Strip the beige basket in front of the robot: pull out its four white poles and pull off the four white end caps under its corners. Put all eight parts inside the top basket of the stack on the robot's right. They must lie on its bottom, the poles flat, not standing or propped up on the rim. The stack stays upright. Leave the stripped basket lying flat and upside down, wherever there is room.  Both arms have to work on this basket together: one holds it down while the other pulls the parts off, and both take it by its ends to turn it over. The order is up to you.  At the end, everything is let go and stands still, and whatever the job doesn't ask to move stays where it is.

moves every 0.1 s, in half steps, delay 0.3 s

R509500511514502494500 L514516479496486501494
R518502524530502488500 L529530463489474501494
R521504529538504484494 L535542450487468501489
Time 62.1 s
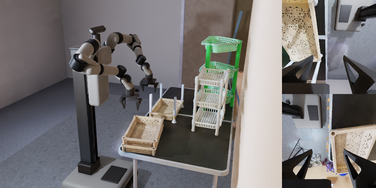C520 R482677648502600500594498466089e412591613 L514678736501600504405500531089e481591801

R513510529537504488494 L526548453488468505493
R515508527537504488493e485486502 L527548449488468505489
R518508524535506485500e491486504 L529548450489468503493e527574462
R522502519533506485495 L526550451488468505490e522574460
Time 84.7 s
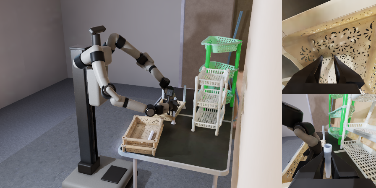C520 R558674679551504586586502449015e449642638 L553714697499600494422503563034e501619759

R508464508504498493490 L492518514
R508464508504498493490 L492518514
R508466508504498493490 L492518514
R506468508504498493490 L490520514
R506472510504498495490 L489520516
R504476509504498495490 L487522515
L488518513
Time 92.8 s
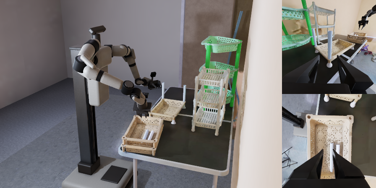C520 R503677620510590543598499480026e417593613 L537683775547500412412500453051e470616811

R529508573505504497500
R532510578505504497500
R530510569505504497500
R530508569505504497500
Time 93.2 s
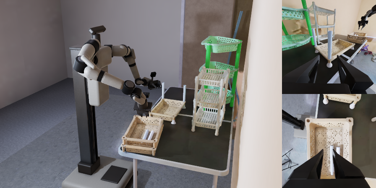C520 R504678625510589544597500478026e418594613 L537683775547500412412500453051e470616811

R530508571505504497505
R527510574505504497505
R529508573505504497500
R529508573505504497500
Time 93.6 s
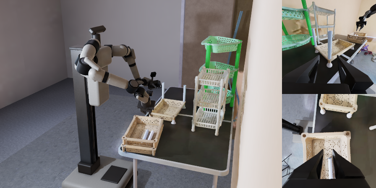C520 R510680638513587547597500474026e422597614 L537683775547500412412500453051e470616811

R527512574505504497500
R525514574505504497500
R525514574507504498500
R525512574507504498500
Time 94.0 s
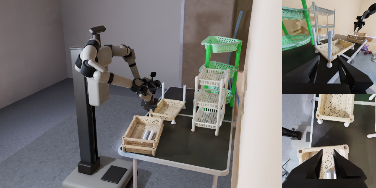C520 R516681651516586549596498471029e427600615 L537683775547500412412500453051e470616811

R525512574504504499505
R527510574505504497505
R526508576505502497500
R525510572505504497500
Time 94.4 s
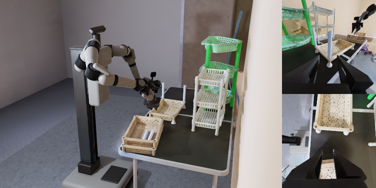C520 R522683664519583552595499468030e433606617 L537683775547500412412500453051e470616811

R527510572505504497500
R526512570504506499500
R527512568504506499500
R530508569505504497500
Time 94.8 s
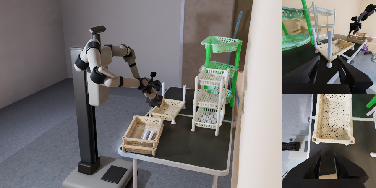C520 R527685678521581554594498466033e439611620 L537683775547500412412500453051e470616811

R531508567505506497505
R529510566505506497505
R528510568505506497500
R528510568505506497500
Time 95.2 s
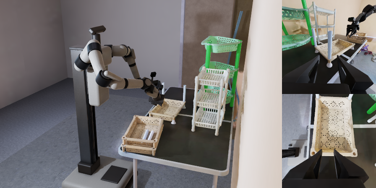C520 R532687691523579557593499463034e446618626 L537683775547500412412500453051e470616811

R528508568503504497500
R528508568503504497500
R531508567503506497500
R531508567503506497500
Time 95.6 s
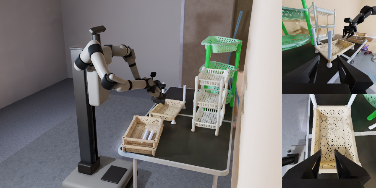C520 R537689704526576559592500460037e452624633 L537683775547500412412500453051e470616811

R528508568503504497505
R528508568503504497505
R530514564503506497500
R528518562503506497500
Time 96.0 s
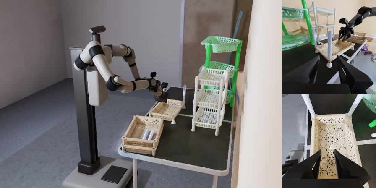C520 R542691717529574561590500457038e458630642 L537683775547500412412500453051e470616811

R524530557
R523538552
R522544548
R518544547
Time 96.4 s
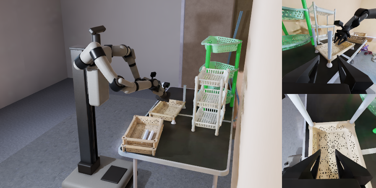C520 R547695729531572561589501454041e463634653 L537683775547500412412500453051e470616811

R510524532
R506520523
R508526515
R503524511
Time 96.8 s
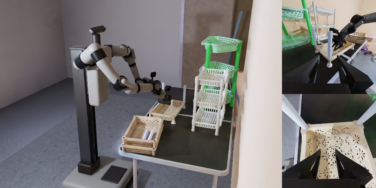C520 R551705737532572561588500453041e466637664 L537683775547500412412500453051e470616811

R498520508
R503516505
R501520502
R499520502
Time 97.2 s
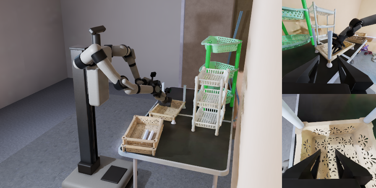C520 R552709739532572561588500453041e466638668 L537683775547500412412500453051e470616811

R500514500
R500510500
R498512499
R495516496
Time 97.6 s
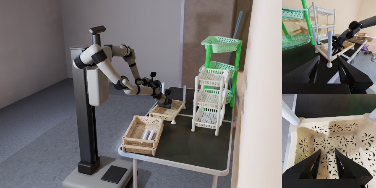C520 R552713739533572561588500453041e467639670 L537683775547500412412500453051e470616811

R493518494
R493522490
R491526489
R489526487
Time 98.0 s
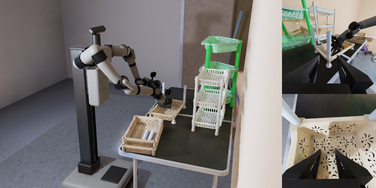C520 R553712740533571562589499454041e467639671 L537683775547500412412500453051e470616811

R489526487
R488524484
R488524484
R488526484
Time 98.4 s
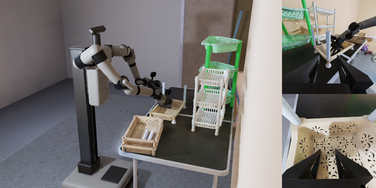C520 R553712740534570563589499454041e467639671 L537683775547500412412500453051e470617811

R488524484
R489524487
R490524485
R490524485
R490524485
R490524485
R490524485
R488524484
R489524487
R489524487 L513502477
R490524485 L528500452
R488524484 L536498438
R490524485 L536498439
R489524487 L529502450
R488524484 L525502457
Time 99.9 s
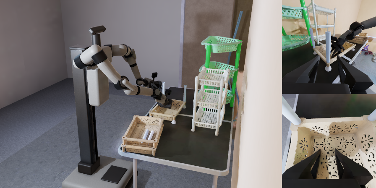C520 R553713740534570563589499454041e467639671 L540683769546501411411500454051e472617810

R490524485 L520502466
R489524487 L517502468
R487524486 L509502482500500500460
R488524484 L502504494500500500460
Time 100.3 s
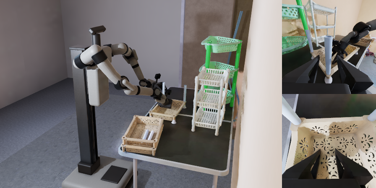C520 R553712740534570563589499454041e467639671 L546683759546500411411500454051e474619808

R488524484 L499506502500500500462
R487524486 L499504502500500500482
R489524487 L499504502500500500487
R489524487 L498504501500500500487
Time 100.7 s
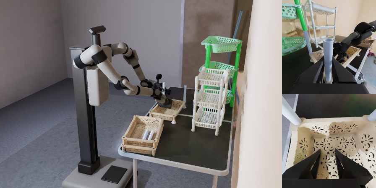C520 R553712740534570563589499454041e467639671 L548682756546500411411500454016e475619807

R490524485 L499504502500498500487
R490524485 L499498502
R488524484 L499492502
R488524484 L500486500
R489524487 L499484502
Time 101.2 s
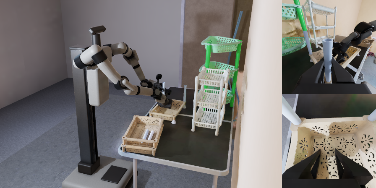C520 R553712740534570563589498454041e467639671 L547682755546499411411501454014e475619807

R490524485 L500480500
R490524483495502503500 L501476498
R491524481495502503500 L503472497
R491524479495502503500 L503468497
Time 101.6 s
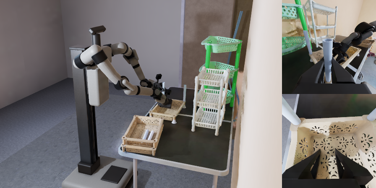C520 R553712741534569564589499454042e467639671 L547682756547500412412500453014e475618807

R492526477493502502500 L504464495
R493528475493502502500 L504458493
R493528475493504504500 L507450491497504495490
R492532471491504504500 L507440490495504495490
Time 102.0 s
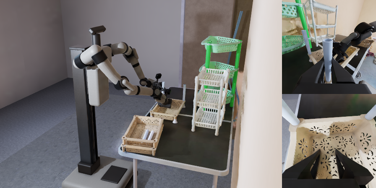C520 R552712742533569565589500455043e467639671 L546681757547502412412498453014e474616808

R493534467491504504500 L506434487496504493490
R492540462488506505500 L505430483494504490490
R492530471493504504500 L509452490496502493490
R493522481493502502500 L503484503
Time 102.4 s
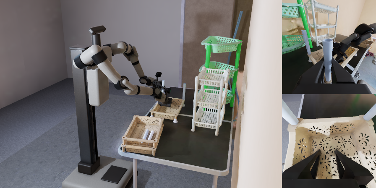C520 R553711743533568566590499456043e467639672 L546678758548504412412497452014e474612809

R493522481493502502500 L498494499
R493522481493502502500 L499496498
R493522481493502502500 L499494498
R493522479493502502500 L499494498
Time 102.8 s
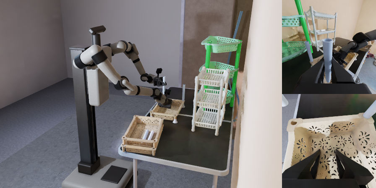C520 R552713741533569565589499455043e466639671 L548670756547500412412500453014e474607810

R493522479493502502500 L498496499
R493522479493502502500
R493522481493502502500
R493522481493502502500
R493522479493502502500
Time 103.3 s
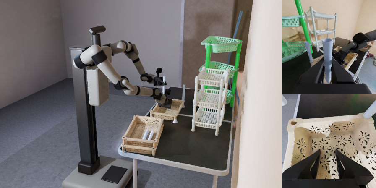C520 R552713741533569565589499455043e466639671 L548670756547500411411500453014e474607810

R493522479493502502500
R493522481493502502500
R496498486493502502500
R498476493493502502500
R501452498
R508428508
R513408514504500495500
R511402513504500493500
R499412502502500494500
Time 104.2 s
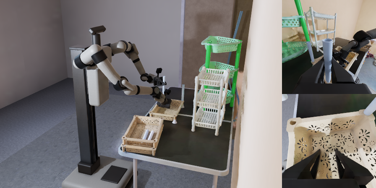C520 R550711739531573561588501453043e466639668 L547669756546500411411500454014e474607810

R491426489
R481434478502500494500
R473438472502500494500
R465446463 L491502473508504500490
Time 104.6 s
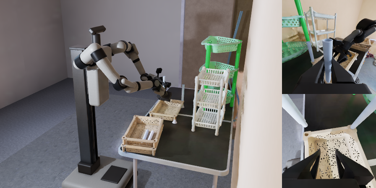C520 R550696738533572561588501452043e465637661 L547669756546500411411500454014e474607810

R464450459501500496500 L480506446516506501490
R463454456 L476506431520508504490
R461460456 L481500434518508501490
R461466454501502496500 L482502439520508502490
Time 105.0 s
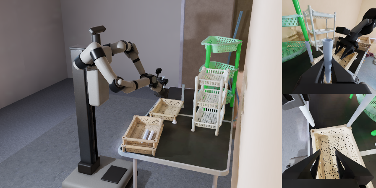C520 R542687730534572561587500451043e460635648 L545671751544505411410501456014e474606810

R459470455 L480504438520508502490
R457476453 L479504436520508502490
R458480451503500497500 L480504438518506501490
R458480451e445490451 L479504436518506501490
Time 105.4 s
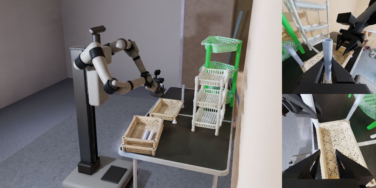C520 R534683721535572561587500450043e453633638 L540672739539515409408505461014e474602809

R457478455505502495500e442490455 L479506434518508501490
R454480458504500495500 L478504431518508501490
R454484456 L480504432518508501490
R454482456503500497500 L477504433520508502490
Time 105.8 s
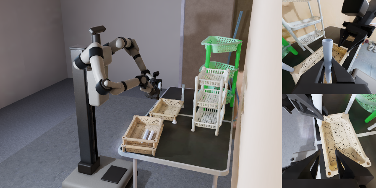C520 R524682708536571560586500449043e441630627 L535674725534530411406508467014e475599808

R454480458 L478504431519508499490
R454480456505500497500 L478502431519508499490
R457480455505500495500 L476504431518508501490
R454482458 L476502431518510501490
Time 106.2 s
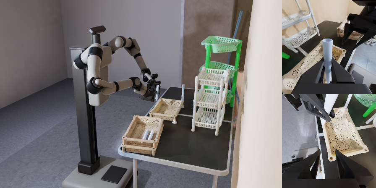C520 R516682698537571560585499448043e431625620 L530675714529541413404510473014e477598807

R452482457 L476504429518510501490
R454480458503500497500 L478504429519508499490
R454480456e454426487 L476502429519508499490
R454482458e456422494 L475502428518510501490
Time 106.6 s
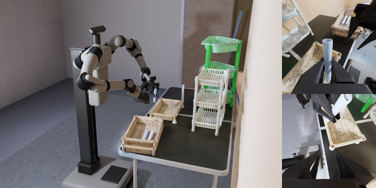C520 R506681687538570560585499447043e419617614 L525677702523553418403511480014e481601803

R457480455503500497500 L475500428516510501490
R464478450 L476500429516508501490
R456482456 L478502429518508501490
R455482462505498497500 L478504429519508499490
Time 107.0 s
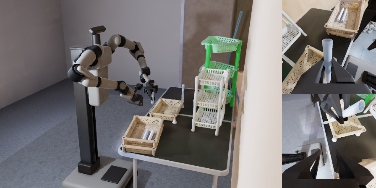C520 R496680677539570560584500446043e409604612 L520678689517564425402512487014e487605796

R455482460 L484504433519508499490
R453486460 L482500431517508499490
R453488460502500499500 L484500431517508499490
R454490456 L482502431519508499490
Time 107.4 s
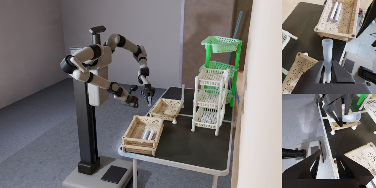C520 R488678665541569560583499445043e400592613 L513680676511573433401511495014e494610784

R454490456 L483502429519506499490
R456488456503500497500 L481500428519506499490
R456488456 L479500428519508499490
R454490458 L478500429517508499490e502518403
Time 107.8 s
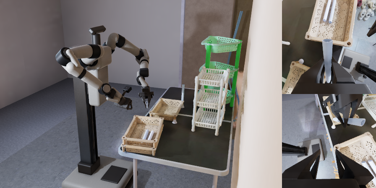C520 R478677654541569560582499443043e394582616 L509682663506582443400509502014e500615769

R456490456 L478498429516508501490e496514403
R458490459505500497500 L475502428518508501490
R458490459 L474506430520508502490
R458490459e486492513 L475500428518510501490
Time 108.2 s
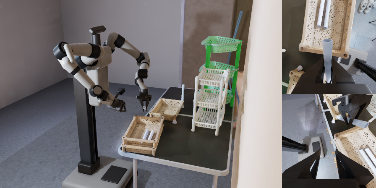C520 R468676643543568559582499443043e391576619 L504682650504588453401508508014e501617750

R460490458e487496511 L475498428519510499490
R490486478502498494500 L475500433519510499490
R520480502503498490500 L473500434519510499490
R520486516504498493500 L477508442517508499490
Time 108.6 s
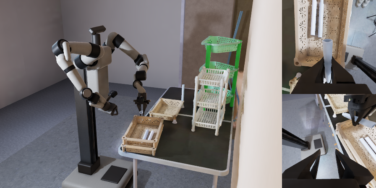C520 R456677632542569559581502441043e389573622 L500684637499594465401504514014e498616731

R518486516504496495500 L479516450515506498490
R518488516504496495500 L486532469509504498490
R518488518504496495500 L493540479
R515490513 L497544495
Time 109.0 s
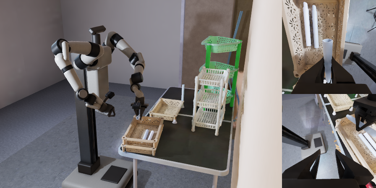C520 R454677629542569559581501441043e388572622 L495686626496597477402500520014e490610712

R509494507 L505542504
R506496502 L504530501
L500524500
L498514499501502498514
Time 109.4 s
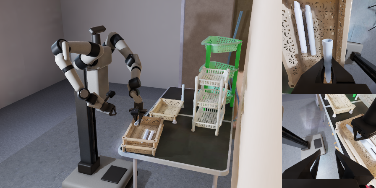C520 R456675631543567560581500442043e388573622 L494694622496598479402501521014e484611706

L502506501501500498513
L504502499501500498512
L504500499
L504500499
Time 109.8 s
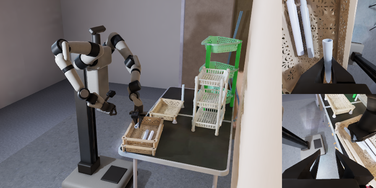C520 R456675631543567560581500442043e388573622 L493698622496598479402501521019e483612705

hold
hold
L502488501
L501476502
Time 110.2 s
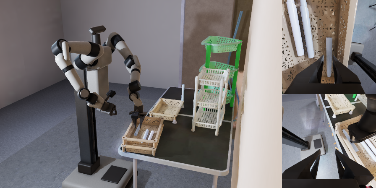C520 R456675631543567560582500442043e388573622 L494698622496598479402501521026e483612705

L498462506489500501500
L499456510480500505500
L508458523474498505500
L515460527472496504500e552542596
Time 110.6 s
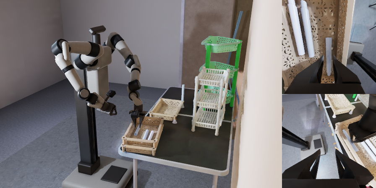C520 R456675631543567560582500442043e388573622 L492695622496597478403501522026e484612707

L511476520482496503500e530534563
L503484518484496504500
L498478514482498503500
L496474513480500505500
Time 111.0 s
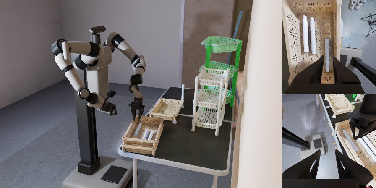C520 R456675631543567560582500442043e388573622 L492685624492591459402501522026e494617722

L506484510489498503500
L502486507491498504500
L501482504489498503500
L497480503487500503500
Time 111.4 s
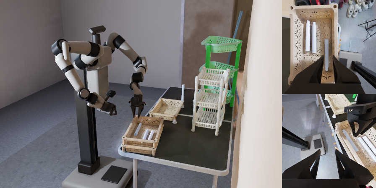C520 R456675631543567560582500442043e388573622 L491682626490587451402501522026e497620729

L502488507491498502500
L503490505493498502500
L501486502491498502500
L499484502491500502500
